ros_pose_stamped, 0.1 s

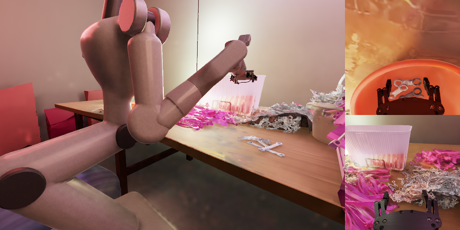R 461 -310 244, 92 28 -27, 30 -95 2, 70. L 390 449 17, 0 0 -100, -34 94 0, 70. Camera -311 -681 244, 66 72 -20, 74 -67 0
right_pose: {position: {x: 0.4614, y: -0.3101, z: 0.2439}, orientation: {x: -0.788, y: -0.125, z: -0.597, w: 0.084}}
right_gripper: {position: 0.0704}
left_pose: {position: {x: 0.3898, y: 0.4485, z: 0.0166}, orientation: {x: -0.172, y: 0.985, z: -0.002, w: 0.001}}
left_gripper: {position: 0.0697}

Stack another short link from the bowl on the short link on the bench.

left_pose: {position: {x: 0.3900, y: 0.4494, z: 0.0137}, orientation: {x: -0.171, y: 0.985, z: -0.001, w: 0.001}}
left_gripper: {position: 0.0699}
